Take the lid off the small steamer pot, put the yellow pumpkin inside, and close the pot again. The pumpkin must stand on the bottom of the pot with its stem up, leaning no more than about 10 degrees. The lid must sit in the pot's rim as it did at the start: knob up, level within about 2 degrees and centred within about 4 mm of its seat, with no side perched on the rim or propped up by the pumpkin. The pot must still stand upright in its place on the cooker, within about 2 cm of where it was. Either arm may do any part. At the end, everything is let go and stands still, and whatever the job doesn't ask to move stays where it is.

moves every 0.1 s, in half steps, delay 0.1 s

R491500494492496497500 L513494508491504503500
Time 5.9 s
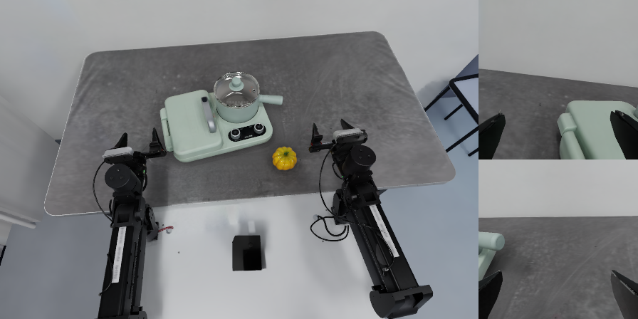C563 R565668370481510598598506518088 L422661359494498600599485506089

R484500489483492491500 L526486516483510505500
R476502484474490486500 L538470527478514511500
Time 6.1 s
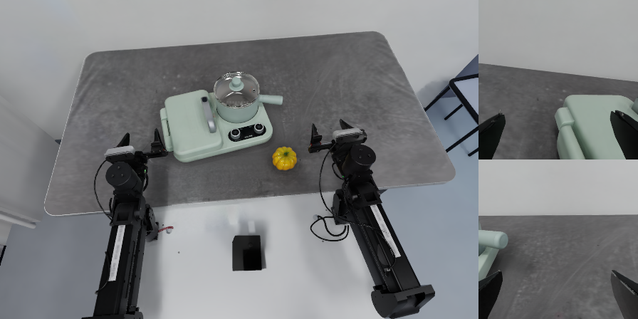C563 R563667369479513597598506521088 L424662360497504600599485504089

R475508482468488483500 L543462531473514514500
R473512479465488480500 L549466534471516516500
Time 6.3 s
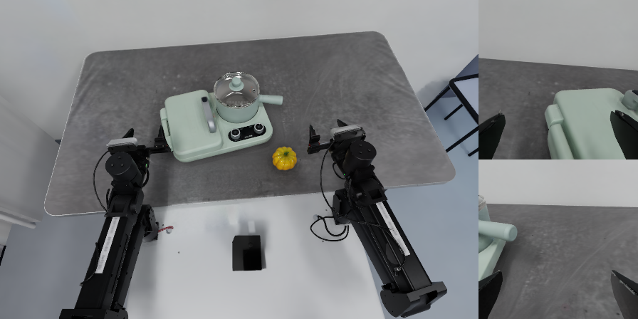C563 R561667368475522594597503524088 L428660363502512599599488499089

R473512479465488480500 L549472536469516515500
R475512480465488480500 L555476537467516515500
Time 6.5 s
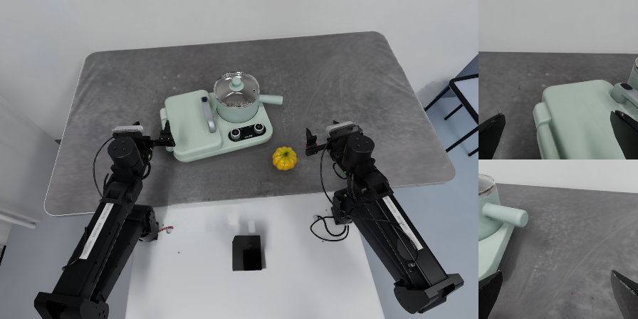C563 R557667366472534590596501529088 L433657366507523597600492494089

R475512480467488480500 L556478540467516515500
R475514480467488480500 L558480540469516513500
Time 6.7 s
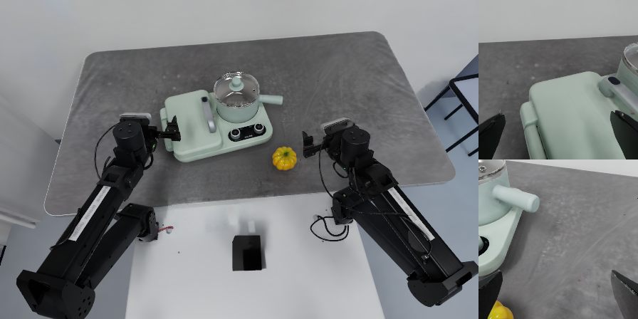C563 R554668364470545584594498534088 L439656370512534593599496489089

R477514480467488480500 L558482540469516513500
R488510486478494488500 L536488526480510509500
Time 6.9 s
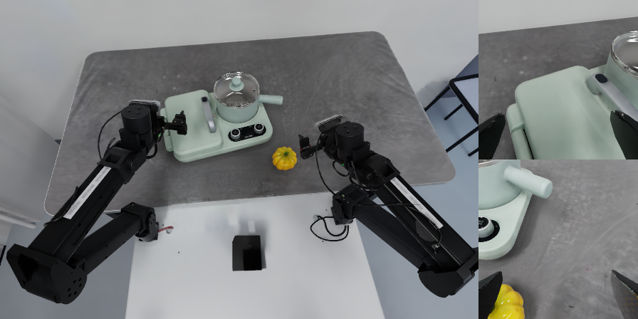C563 R552669362469555578592496539088 L445654374515545588599498484089

R488510486480494489500 L536490526480510509500
R482510485476492486500 L551488535476512510500
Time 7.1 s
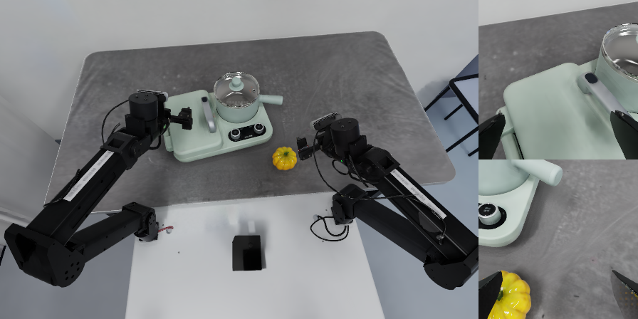C563 R550670360470562572590495542088 L448654376517551584598499480089

R486508490480492489500 L544486529480512509500
R486510488480494489494 L542492527480510509492
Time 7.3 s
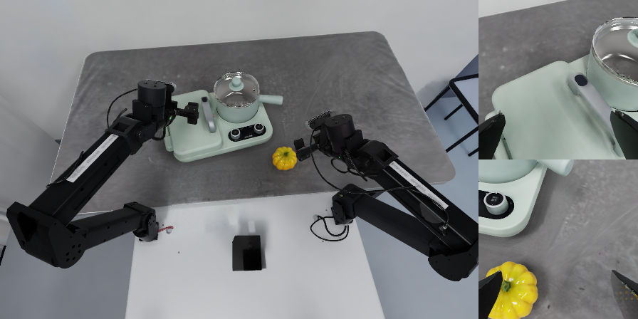C563 R548670359470568567589494546088 L453653380519558579597501476089

R481510483474490488494 L553492535476514510492
R484510485478492488500 L550492530480512509495
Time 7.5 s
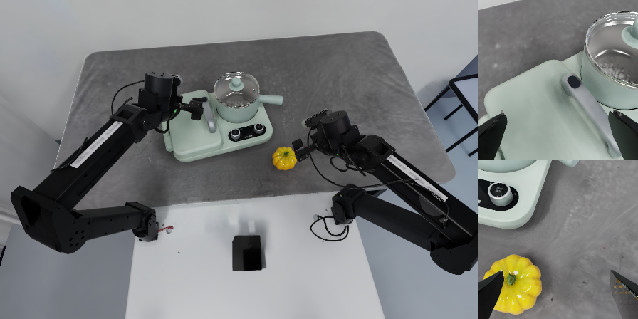C563 R547671358471574561587494548085 L457653382519564574596502473084

R484512485478492488500 L548496528478512509494
R482512485476490488500 L557496534474514508495
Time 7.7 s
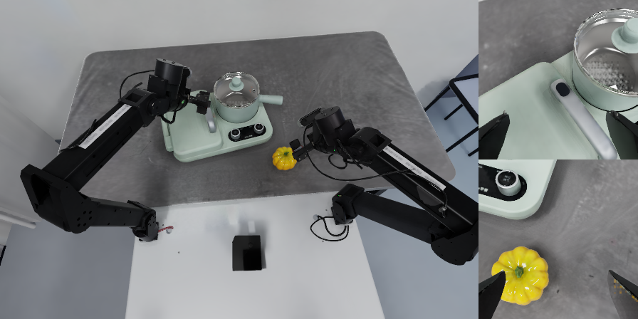C563 R545672356472579555586494552083 L462652386520570569595503470080

R484510487477492490500 L553498533479514507500
R484512485478490488492 L554502529476514508495
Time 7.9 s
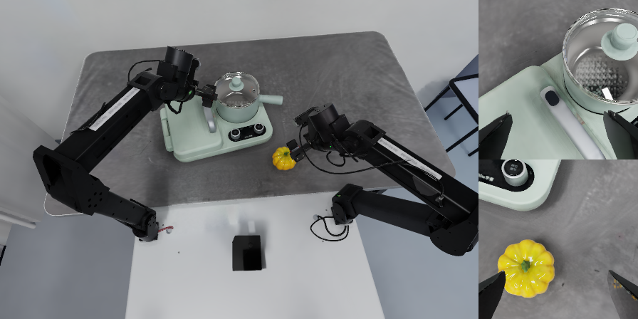C563 R544672356474583550584495554083 L466652389520574564594502467077

R483514483476490488492 L557500534476514510495
R485514483478490488500 L555502533478514509500
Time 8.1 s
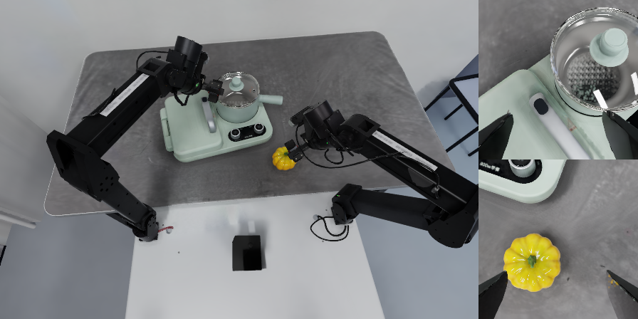C563 R542673354476588541582496557078 L472652393521580557593502462074

R486512486480492489500 L547508524478512509495
R490510488483492491500 L541506521481510507495
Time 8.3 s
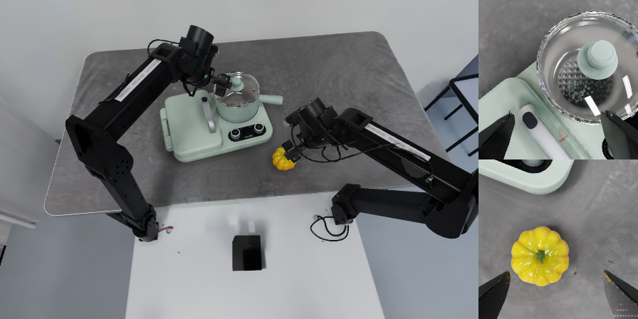C563 R540675353478591534580497560076 L477652396521584550591502459072

R491508490485494493500 L538506518483510505500
R493506491489494494500 L530506513487510506500
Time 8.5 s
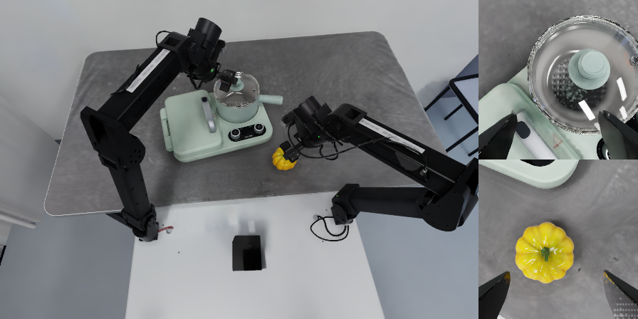C563 R539675352479593529579498561076 L481652399521587545590501456068

R493506493491496494500 L525506510489508504500
R497504495493498495500 L515504505493506503500
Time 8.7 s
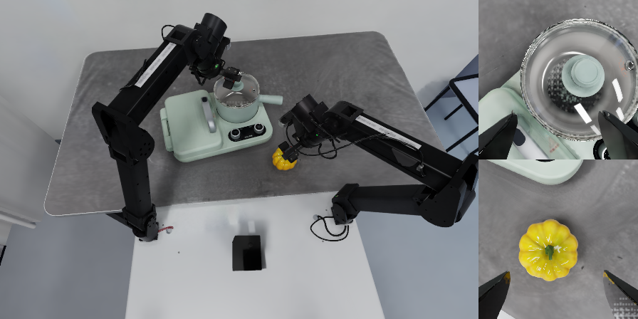C563 R538676351480594526578499563076 L483652400521589542589501454068

R497504495494498497495 L513504504493504503500
R499504496494498497495 L515502507493504503500
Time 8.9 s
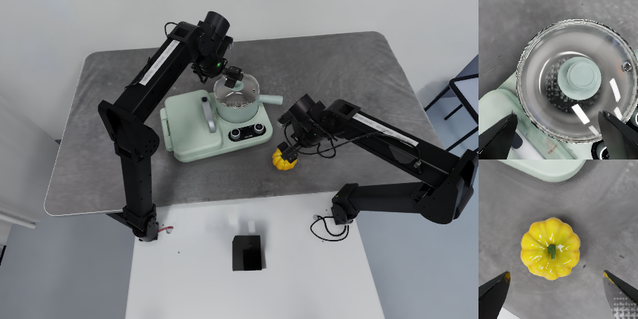C563 R538676351481595525577499563075 L484652401521589540589500453068

R497504495492498497500 L517506507493504503500
R497504495492498497500 L515508505493504503500
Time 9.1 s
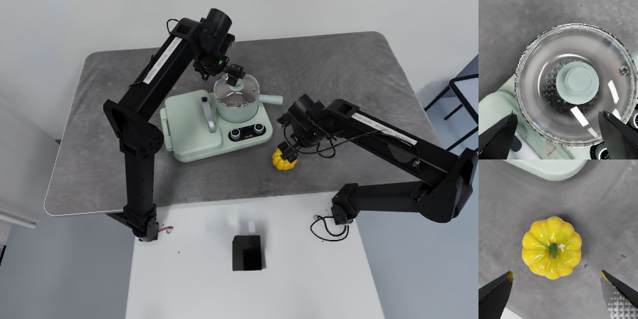C563 R538676351482596523577499564071 L485652402520590538588500453068

R497504495494496497500 L517506507493506503500
R499504496494496497500 L515506505494504501500
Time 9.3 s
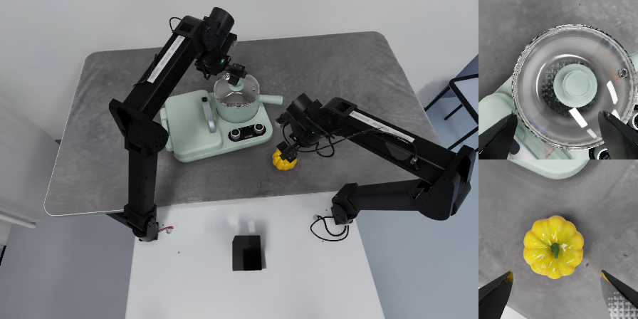C563 R537677351482596522577500564071 L486652402520591537588500453068

R499502496 L508508499494504501500
L505506497
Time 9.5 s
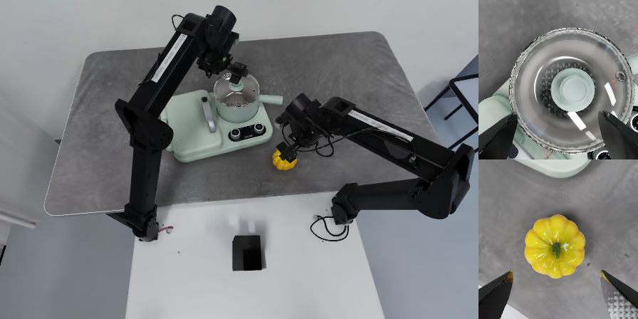C563 R537677350483596520576500565071 L487652403520591535588500452068

L504504499
L504504501
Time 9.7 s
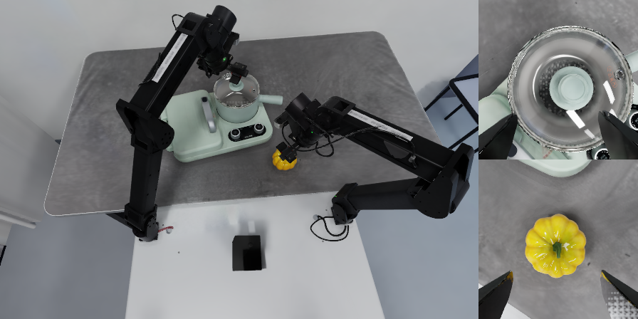C563 R537677350483596520576500565071 L487652403520592535587499451068

L504504501
L504504501
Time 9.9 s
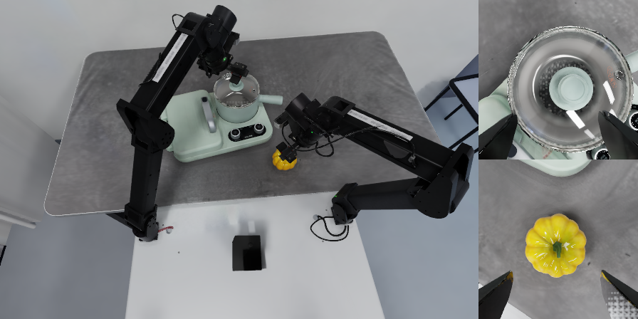C563 R537677350483597520576500565071 L488653403520592534587499451068

hold
hold
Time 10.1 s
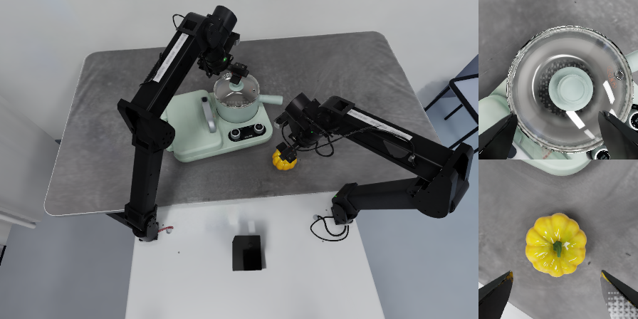C563 R537677350483597519576500565071 L488653403520592534587499451068

hold
hold
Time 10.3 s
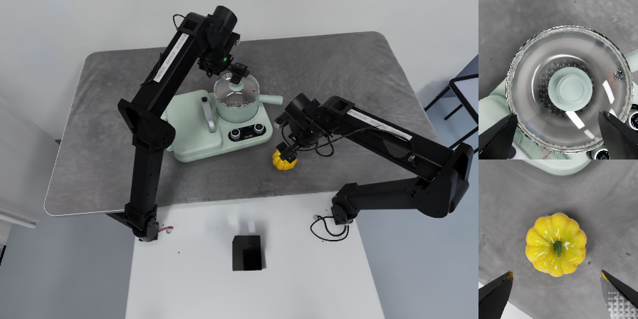C563 R537677350483597519576500565071 L488653403520592534587499451068

hold
R495512507501492496473 L515512507511502496487
R490522514501486494473 L530524513520504489487
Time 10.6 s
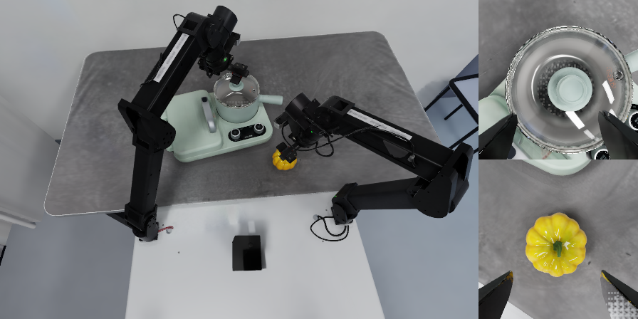C563 R537677350483597519575500566066 L488654403520592534587499450066

R492516513503488496485 L528510517520504489492
R494520511502490498481 L522500524518502491500
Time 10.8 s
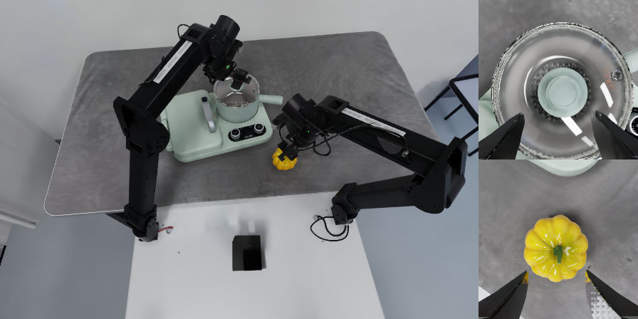C563 R536679351484597518573499568046 L490658402522591535586499449057

R494528511502492498482 L515508521511500494500
R494532511502492498490 L514516516507500497500
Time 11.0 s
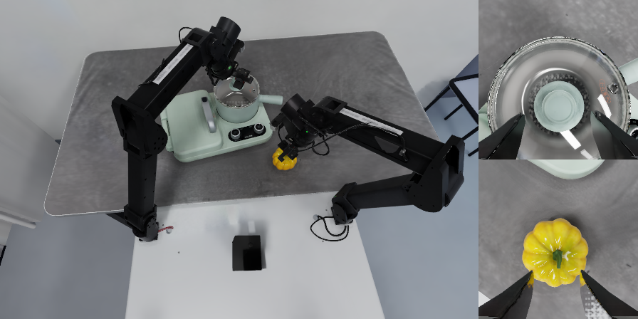C563 R536681352485597518570498571033 L493659405525588541586499448055

R494524509 L510510512
R497520508 L506508511
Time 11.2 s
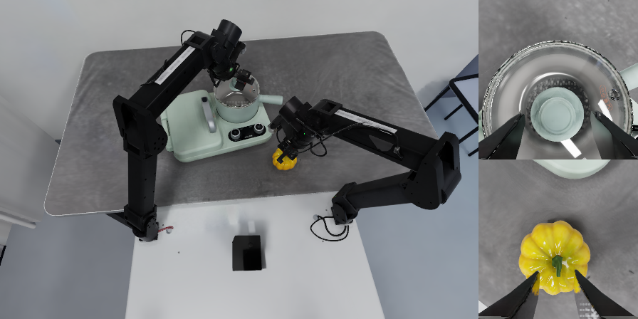C563 R535684353485597518569498573028 L494660406527587542585499448055

R499518506 L503512509
R499516504 L503512507
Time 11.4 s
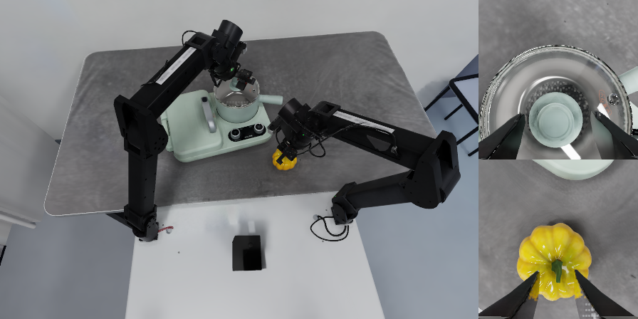C563 R535686353485597518568497573028 L495660407527587542585499448055

R499510504 L501508506
R500512502 L501506504
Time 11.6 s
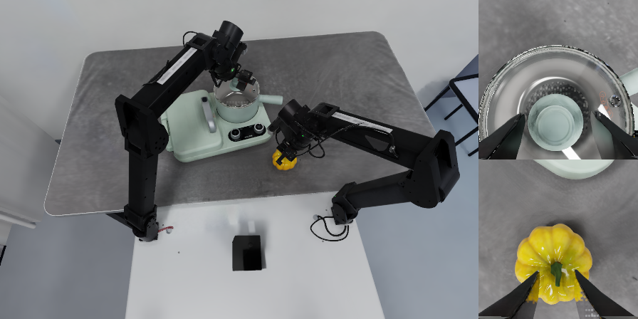C563 R535687353485597518568497573028 L495661407527587542585499448055

R500514502 L500504502
R502512502
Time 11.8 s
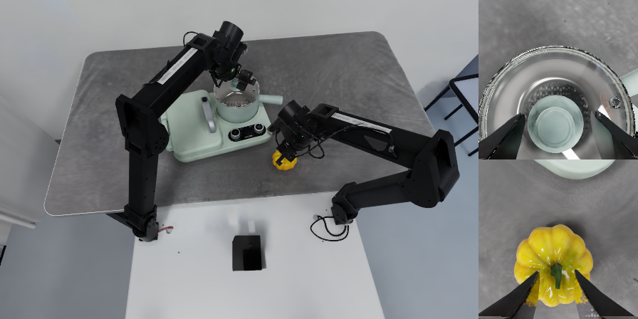C563 R535688353485597518568497573028 L495662407527587542585499448055

R500506502
hold
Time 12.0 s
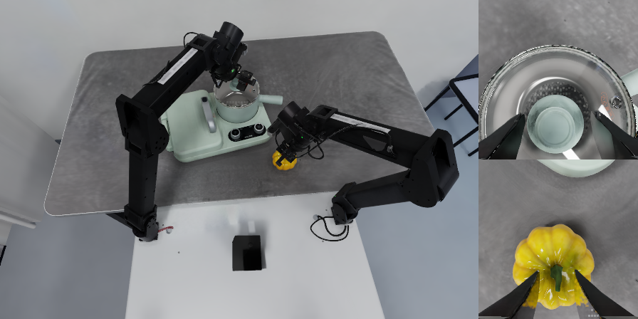C563 R535689353485597518568497573028 L495662407527587542585499448055

R500502502500500500473 L500500502502500500460
R500502502500500500473 L498500502500500500460
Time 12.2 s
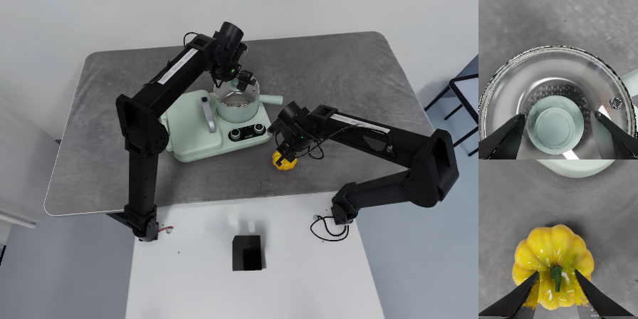C563 R535689353485597518568497573021 L495662407527587542585499448049

R500502500500500500486 L498498502500500500460
L498498500500500500471
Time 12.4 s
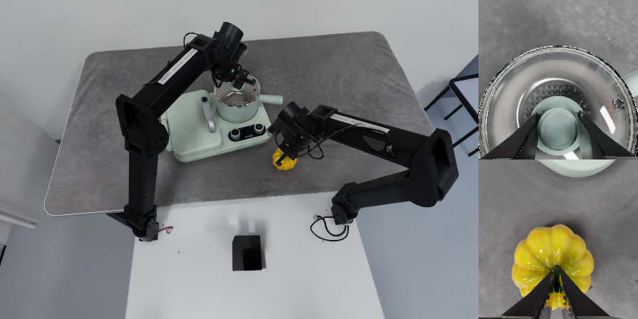C563 R535689353485597518568497573005 L495662407527586542585499448030

L500498500502500500471
L498498500502500500471
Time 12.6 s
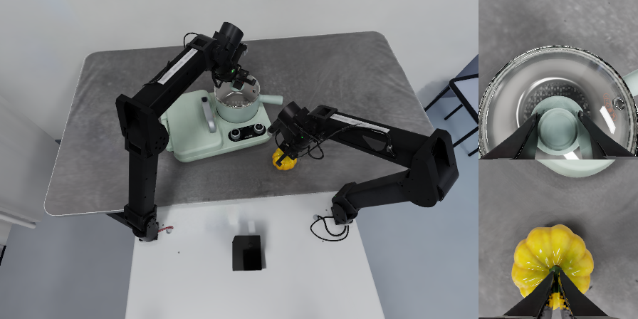C563 R535689353485597518568497573003 L495662407527586542585499448030

hold
hold
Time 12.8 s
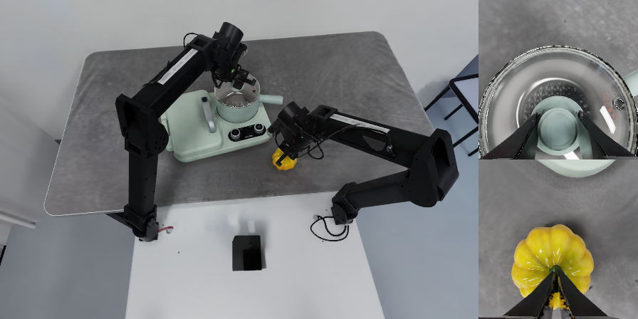C563 R535689353485597518568497573003 L495662407527586543585499448030

hold
hold
hold
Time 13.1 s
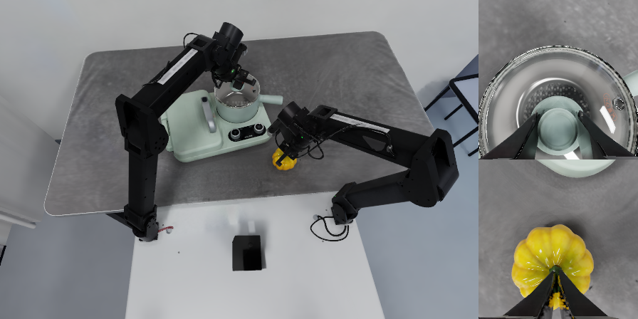C563 R535689353485597518568497573003 L495662407527586543585499448030

R500480500 L498480502
R500458500502500502498 L498460502
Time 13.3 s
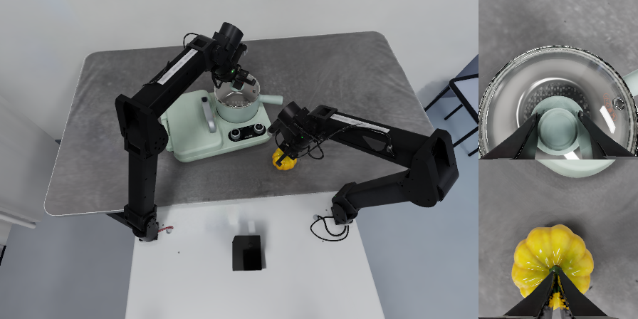C563 R535689353485597518568497573003 L495662407527587542585499448030

R502422498504500503498 L480440497500494498490
R505400497504500503498 L461434492501490496490
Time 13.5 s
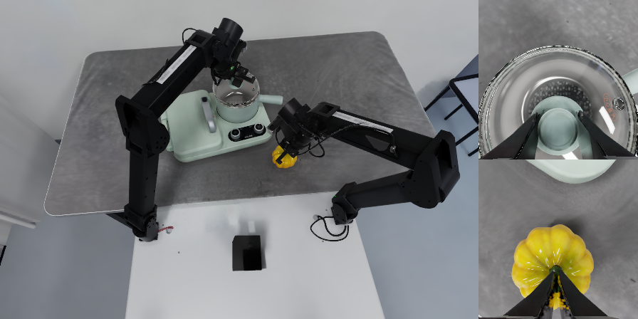C563 R534684354483597519568497573003 L494658407525587543585501448030

R505402495504500503498 L437456488499486496490
R508416491502498500498 L429468486503482496490
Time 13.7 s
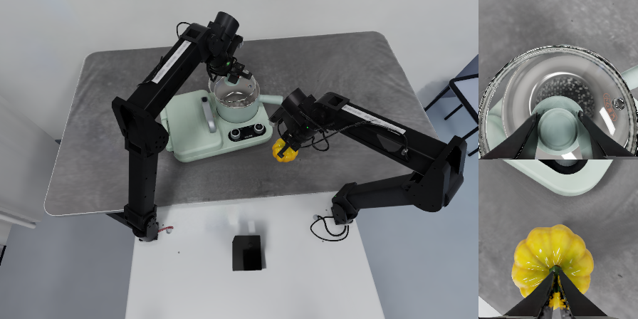C563 R534674354481596522568497573003 L489654406524587542587501450030

R508424491502498500498 L429478486503482494490
R507450495 L460484495503488494490
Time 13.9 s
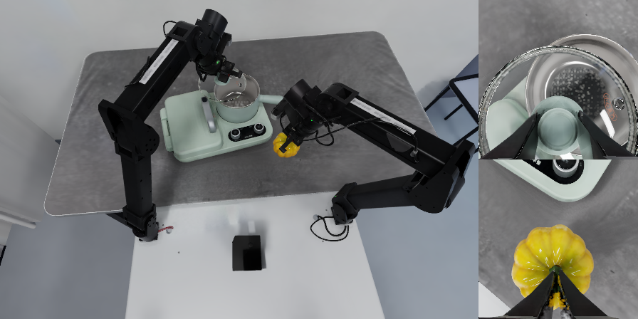C563 R534666354480595523568497573003 L482652404521588543589501455030

R499452504502500500498 L460482497503488492490
R492440513502500500498 L451484492503486492490
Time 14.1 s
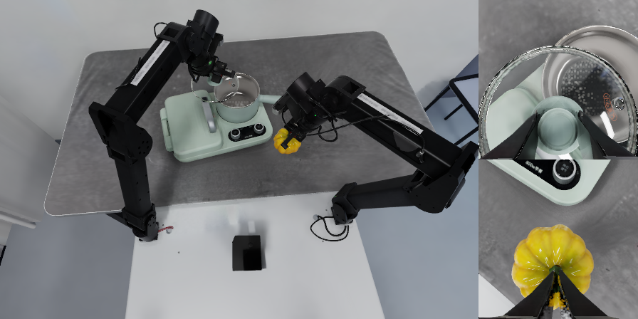C563 R534661354479595523568497574003 L477652403519588544591502458030

R487426520506500503498 L433480487503482492490
R496454512 L460480495505488493490
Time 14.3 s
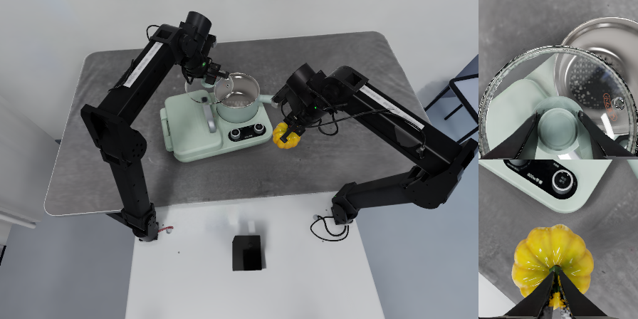C563 R532655356477594525568497573003 L471651401517588544593501462030

R488468522502502500498 L462482496505490495490
R475468539504502501498 L450484494505488495490
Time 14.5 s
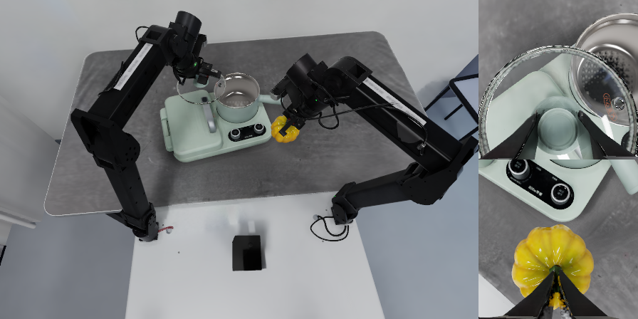C563 R531651358477594526568497573003 L466650400515588546594501466030

R463462553507502505498 L433482489505482495490
R478474533 L458482495505488493490
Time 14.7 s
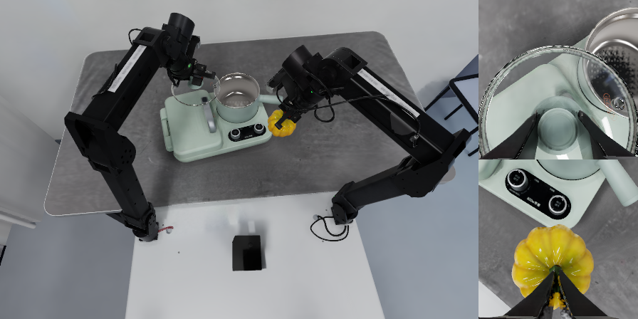C563 R528648362476593527569497573003 L460650399513588546595501470030

R476486537 L462484496505490495490
R466492547504502503498 L452484494503488494490
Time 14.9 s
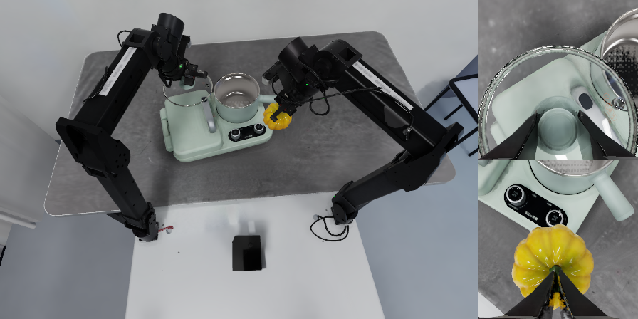C563 R525646366475593529569496572003 L456649398512587547596501474030

R456494560506502503498 L437482490505484495490
R471492542506500503498 L461484494505490495490
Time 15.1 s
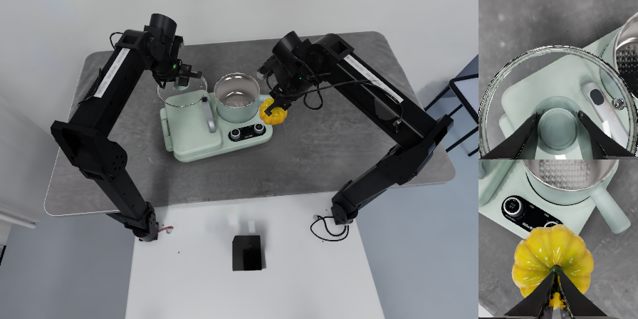C563 R521646371475592529569496572003 L450649397509587548598501479030

R471492542505500505498 L472486495505494495490
R463496551505502505498 L474486498503494494490
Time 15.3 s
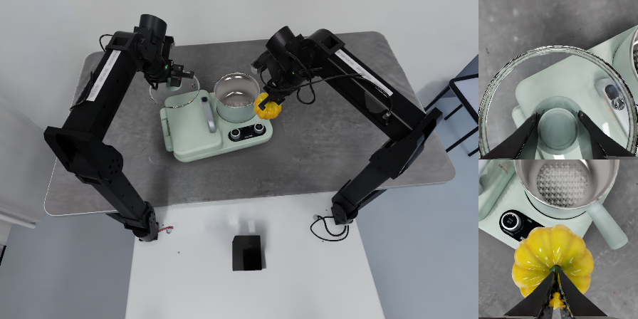C563 R518646375474591531570496572003 L445648396508587548598501482030

R453500561507502505498 L464484496505492495490
R469498542 L478486496505494495490
